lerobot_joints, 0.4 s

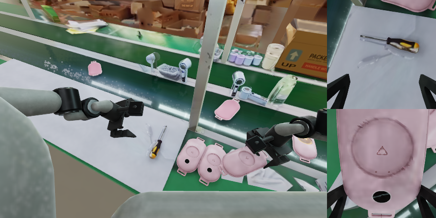R joints -20 89 -43 -124 -10 -3 -57, 356 -273 94, -8 23 -97, 93 36 1, 87. L joints -66 65 -88 -98 18 -8 -32, 445 171 160, 19 -55 -81, -96 7 -27, 89. Torso joints 638. Base. Camera 65 61 630, 70 1 -71, 0 -100 0
{"right_j1.pos": -19.9, "right_j2.pos": 89.5, "right_j3.pos": -42.9, "right_j4.pos": -123.7, "right_j5.pos": -10.2, "right_j6.pos": -3.0, "right_j7.pos": -56.6, "right_grip.pos": 97, "left_j1.pos": -65.7, "left_j2.pos": 65.0, "left_j3.pos": -87.9, "left_j4.pos": -98.5, "left_j5.pos": 18.4, "left_j6.pos": -8.3, "left_j7.pos": -32.3, "left_grip.pos": 99, "t1.pos": 637.8, "forward.pos": 0.0, "left.pos": 0.0, "turn_left.pos": 0.0}

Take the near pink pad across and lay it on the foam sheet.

{"right_j1.pos": -21.7, "right_j2.pos": 81.8, "right_j3.pos": -42.1, "right_j4.pos": -125.3, "right_j5.pos": -9.7, "right_j6.pos": 7.7, "right_j7.pos": -61.2, "right_grip.pos": 72, "left_j1.pos": -62.1, "left_j2.pos": 63.3, "left_j3.pos": -85.8, "left_j4.pos": -95.9, "left_j5.pos": 23.7, "left_j6.pos": -12.1, "left_j7.pos": -36.4, "left_grip.pos": 100, "t1.pos": 637.8, "forward.pos": 0.0, "left.pos": 0.0, "turn_left.pos": 0.0}
